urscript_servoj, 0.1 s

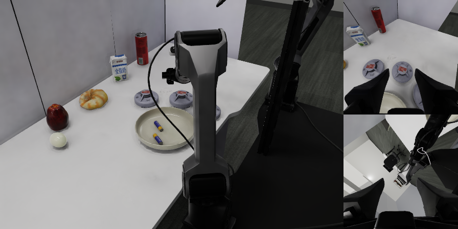R joints 29 76 -92 53 73 73, 179 -17 461, 4 90 -43, -65 -30 -70, 77. L joints -53 108 -63 -4 -1 6, 300 -94 129, 45 -62 -65, -81 -59 0, 61. Camera -159 683 651, 43 -67 -60, -84 -54 -1
servoj([0.5061, 1.3300, -1.6055, 0.9323, 1.2723, 1.2800]) # right
rq_move(58) # right
servoj([-0.9198, 1.8847, -1.1041, -0.0681, -0.0197, 0.1105]) # left
rq_move(99) # left

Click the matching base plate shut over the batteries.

rq_move(55) # right
servoj([-0.9205, 1.8691, -1.1034, -0.0760, 0.0035, 0.1218]) # left
rq_move(97) # left
